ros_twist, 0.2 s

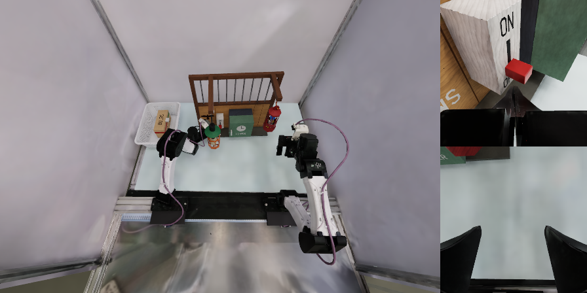R 237 -305 239, 82 0 -57, 0 -100 0, 81. L 463 46 78, 57 -82 1, -82 -57 0, 0. Camera -180 7 961, 50 2 -86, 1 -100 -2

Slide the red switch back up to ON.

right_twist: {linear: {x: 0.000, y: 0.000, z: 0.000}, angular: {x: 0.00, y: 0.00, z: 0.00}}
right_gripper: {position: 0.082}
left_twist: {linear: {x: -0.001, y: 0.004, z: 0.048}, angular: {x: 0.01, y: 0.02, z: 0.00}}
left_gripper: {position: 0.000}
